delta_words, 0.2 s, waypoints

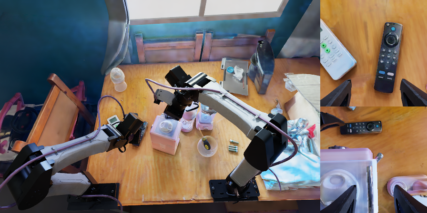R 20 644 394, -38 92 13, 37 2 93, 42. L -157 766 360, 2 85 52, 99 5 -13, 55. Camera 861, -2 83 55, 100 3 0

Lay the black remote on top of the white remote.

R right 35 up 31 near 19 tipaway 0 open 1 L right 10 down 28 away 22 tipnear 26 cw 8 tipleft 3 open 3
